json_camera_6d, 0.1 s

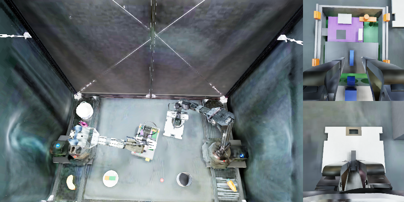R 172 179 1282, -13 80 59, -98 -21 6, 10. L -35 267 1171, 11 1 99, 97 21 -11, 28. Camera 1251, 2 -45 -89
{"right": {"position": [0.172, 0.179, 1.282], "rotation": [-0.172, 0.566, -0.806, -0.976, -0.207, 0.062], "gripper": 0.010}, "left": {"position": [-0.035, 0.267, 1.171], "rotation": [0.207, -0.978, -0.011, 0.972, 0.207, -0.112], "gripper": 0.028}}

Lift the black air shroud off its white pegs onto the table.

{"right": {"position": [0.174, 0.187, 1.283], "rotation": [-0.174, 0.550, -0.817, -0.977, -0.201, 0.073], "gripper": 0.000}, "left": {"position": [-0.035, 0.267, 1.171], "rotation": [0.207, -0.978, -0.011, 0.972, 0.207, -0.111], "gripper": 0.028}}
